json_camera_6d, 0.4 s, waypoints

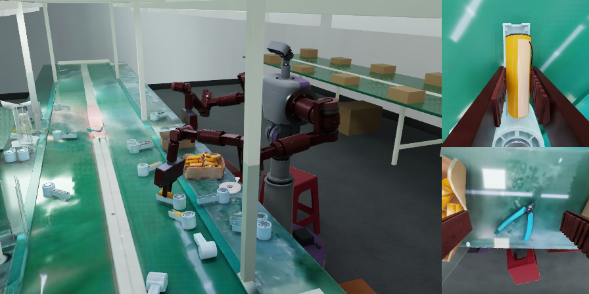R -180 -53 2267, 0 93 37, -38 -34 86, 92. L -249 212 1789, -18 88 43, 49 -30 82, 21. Camera 857, 0 -94 -34
{"right": {"position": [-0.180, -0.053, 2.267], "rotation": [-0.926, 0.141, -0.351, -0.378, -0.338, 0.862], "gripper": 0.092}, "left": {"position": [-0.249, 0.212, 1.789], "rotation": [-0.853, -0.360, 0.379, 0.490, -0.298, 0.820], "gripper": 0.021}}

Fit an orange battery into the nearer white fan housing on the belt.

{"right": {"position": [-0.179, -0.052, 2.265], "rotation": [-0.926, 0.141, -0.351, -0.378, -0.338, 0.862], "gripper": 0.092}, "left": {"position": [-0.249, 0.213, 1.789], "rotation": [-0.853, -0.360, 0.379, 0.490, -0.297, 0.820], "gripper": 0.036}}
